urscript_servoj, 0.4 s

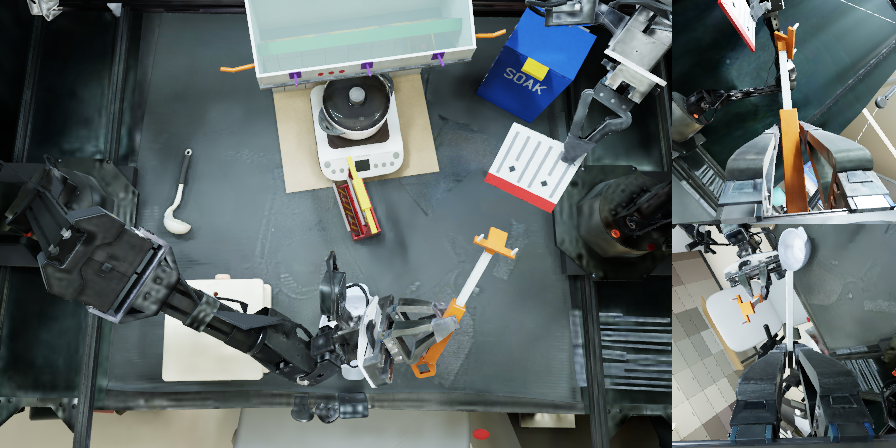R joints -53 -30 22 52 108 2, 11 -250 345, -63 44 -64, 45 -46 -76, 5. L joints -29 43 -4 -45 -82 -24, -170 -129 247, 33 -82 46, -57 21 79, 17. Camera -177 14 870, 20 0 -98, 2 -100 0
servoj([-0.9321, -0.5191, 0.3876, 0.9068, 1.8771, 0.0293]) # right
rq_move(237) # right
servoj([-0.5136, 0.7516, -0.0759, -0.7922, -1.4388, -0.4192]) # left
rq_move(185) # left

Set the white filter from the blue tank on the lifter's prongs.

servoj([-0.9447, -0.4749, 0.6022, 1.3784, 1.8834, -0.2005]) # right
rq_move(255) # right
rq_move(255) # left
